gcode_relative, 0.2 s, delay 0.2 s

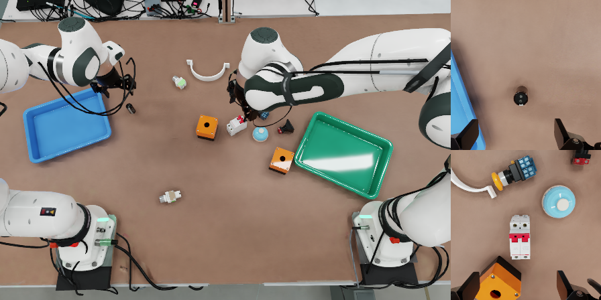R 387 -26 152, -9 15 -98, -86 -51 0, 89. L 478 429 134, 0 0 -100, 10 -100 0, 89. Camera -91 17 1036, 35 1 -94, -1 -100 -1

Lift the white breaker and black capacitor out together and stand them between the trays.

T1 G91 G1 X0.0 Y0.0 Z0.0 A0.0 B0.0 C0.0 S89.6
T2 G91 G1 X0.0 Y0.0 Z0.0 A0.0 B0.0 C0.0 S89.5
